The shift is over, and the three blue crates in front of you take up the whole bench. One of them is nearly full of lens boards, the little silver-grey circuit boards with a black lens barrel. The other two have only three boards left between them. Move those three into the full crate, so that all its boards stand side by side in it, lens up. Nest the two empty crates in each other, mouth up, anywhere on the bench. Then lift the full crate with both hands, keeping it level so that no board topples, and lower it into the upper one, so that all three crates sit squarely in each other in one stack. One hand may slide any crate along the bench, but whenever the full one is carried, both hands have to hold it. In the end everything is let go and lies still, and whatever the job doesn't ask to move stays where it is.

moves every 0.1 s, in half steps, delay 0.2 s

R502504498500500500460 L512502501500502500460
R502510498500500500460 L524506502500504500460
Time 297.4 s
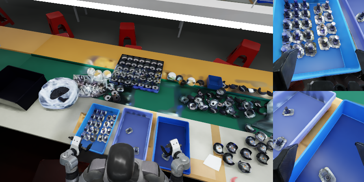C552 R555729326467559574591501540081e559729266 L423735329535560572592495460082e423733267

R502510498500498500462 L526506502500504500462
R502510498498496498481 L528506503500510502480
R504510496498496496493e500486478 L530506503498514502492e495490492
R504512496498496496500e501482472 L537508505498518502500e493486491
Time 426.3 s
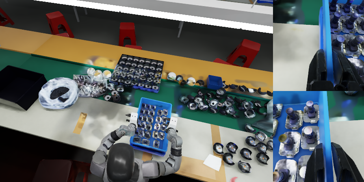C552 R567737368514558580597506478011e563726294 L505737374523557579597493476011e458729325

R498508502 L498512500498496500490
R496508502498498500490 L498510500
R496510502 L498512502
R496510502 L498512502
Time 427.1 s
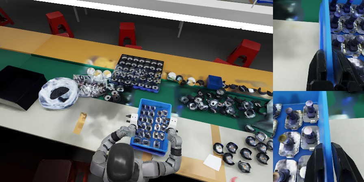C552 R568740368514560579597506478011e563726294 L506740373523558578597493477011e459730324

R494508501 L496510502
R494510503 L496512502
R494510501 L494512503
R494508503 L494512505
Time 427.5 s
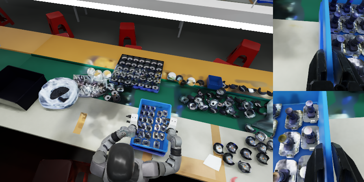C552 R568741368514560579597506478011e563726293 L506741373523558578597493477011e459730324

R494510503 L496512504
R494508503 L496510504
R494508501 L494510503
R494508501 L494510503
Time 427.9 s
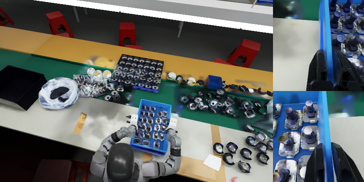C552 R568742368514560579597506478011e562726293 L506742373523558578597493477011e458731323

R494510501 L494512503
R494508503 L494512505
R494510503 L494512505
R494510503 L494512505
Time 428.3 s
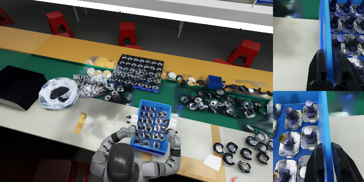C552 R568744368514560579597506478011e562727292 L506744373523558578597493477011e458731323

R494508503 L494510503
R494508501 L494510503
R494508501 L494510505
R494508501 L494512505e505510491
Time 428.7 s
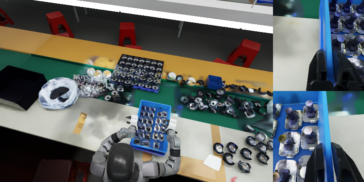C552 R568745368514560579597506478011e562727292 L506745373523558578597493477011e458732322

R494508503 L494512505e505510491
R492510503 L494512505
R492508503 L492510505
R492508503 L494508503
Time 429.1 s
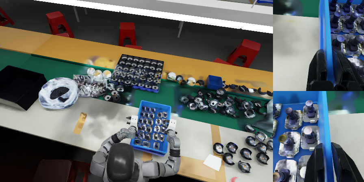C552 R568746368514560578597505478011e562728292 L506746373523558578597493477011e459733321

R494508503 L494510503
R494508501 L494510503
R494510501 L496512502
R494510501 L494512503
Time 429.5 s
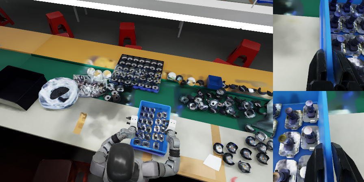C552 R568747368514560579597506478011e562728291 L506747373523558578597493477011e458734321

R494510503 L494512505
R494510501 L494512505
R494508501 L494510505
R494508501 L494510503
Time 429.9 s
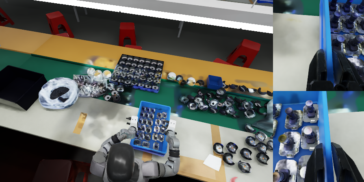C552 R568749368514560579597506478011e561729291 L506749373523558578597493477011e458734321

R492508503 L494510503
R492510503 L494512503
R494510501 L494512505
R494510501 L494512505
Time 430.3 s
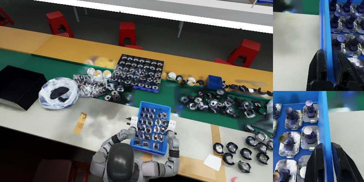C552 R568750368514560579597506478011e561729291 L506750373523558578597493477011e458735320

R492510501 L494512503
R492508503 L492510503
R492508503 L492510503
R492508503 L494510505
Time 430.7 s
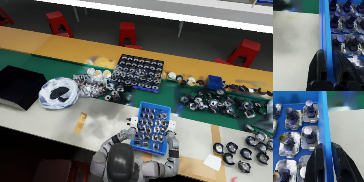C552 R568751368514560579597505478011e561729290 L506751373523559578597493477011e458735320

R494508501 L494512505
R494510501 L494514503
R494510501 L494514503
R492510501 L494512503
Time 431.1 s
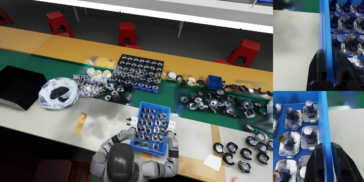C552 R568752368514560579597505478011e561730290 L506752373523558578597493476011e458735320

R492508501 L494510503
R492506501 L494508503
R492504501 L494506503
R492504501 L492506503
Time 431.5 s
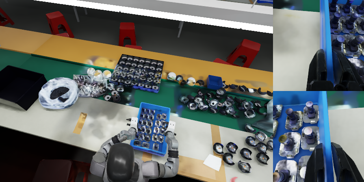C552 R568753368515560579597505478011e560730290 L506753373523558578597492477011e458736319

R492504501 L492504503
R494502501 L494504503
R494502501 L494504503
R494500501 L494502503
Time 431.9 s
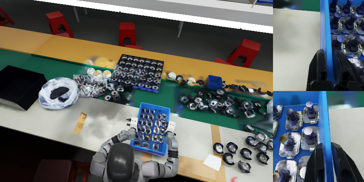C552 R568753368515560579597505478011e560730290 L506754373523558578597493477011e458736319

R496500500 L496502500
hold
hold
hold
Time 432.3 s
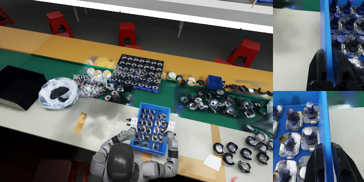C552 R568754368514560579597505478011e560730290 L506754374523558578597493477011e458736319

hold
R498500500500498500534 L498500500498500502534
R500500500500498500534 L498502500498500502534
R504502498498502500526 L502502500498502500527
R508510495496504498507 L502504498498502500508
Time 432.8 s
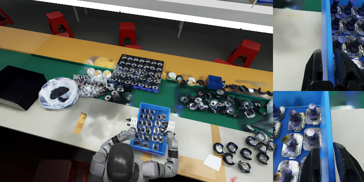C552 R567753369512559580598507480028e560730290 L505754374522558578597493478027e458736319

R506508495
R504506498
R502504498
R500504498
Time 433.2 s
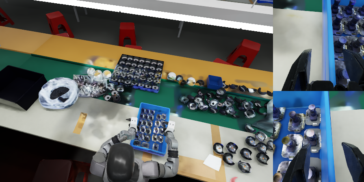C552 R567753369513559580598506479043e560730290 L505754374521558578597494478044e458736319

R500484498 L502482500
R500464498 L502464500
R502446498 L498448498
R506440497 L498444496502502498500
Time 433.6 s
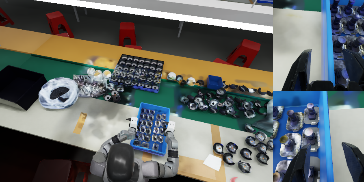C552 R568752368514560579598505479043e561730290 L505753374522559578597494478044e458735320

R513442491504500502500 L490444497506500497500
R519444484508500501500 L482444500508500497500
R536432473512500499500 L464432499510500497500
R551420461512500499500 L448418499512500497500
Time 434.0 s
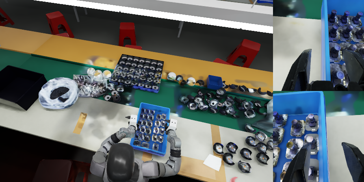C552 R569743367514559579598505479043e563726291 L504744374522557579597493478044e457733322

R536438475510500499500 L462440498510500497500e484494505
R515466489508500501500 L486468497e500500500
R500490500 L500492498
R500494498 L496498500
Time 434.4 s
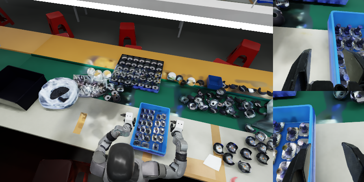C552 R576733362516555582597504478043e567722287 L497733374523552582597493477044e454731324

R500496500 L496500500
R500494500
hold
hold
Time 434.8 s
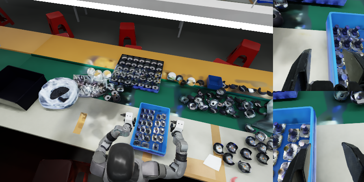C552 R576732362516554583597505478043e566722286 L497732374523552582597493477044e455731323

hold
hold
hold
hold
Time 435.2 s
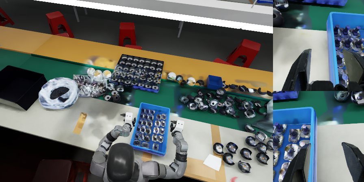C552 R576732362515554583597506478043e566722286 L497732374523552582597493477044e454731323

hold
hold
hold
hold
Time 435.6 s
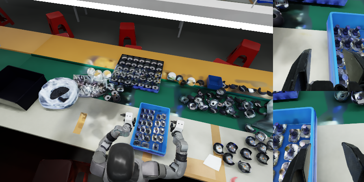C552 R576732362515554583597506478043e566722286 L497732374523552582597493477044e454731323

hold
hold
hold
hold
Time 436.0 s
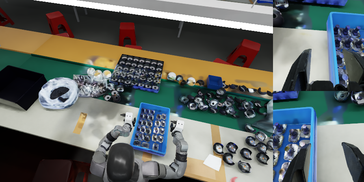C552 R576732362515554583597506478043e567722286 L497732374523552582597493477044e454731323

hold
hold
hold
hold
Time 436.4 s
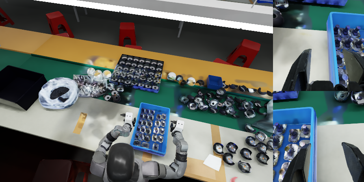C552 R576732362515554583597506478043e567722286 L497732374523552582597493477044e454731323

done
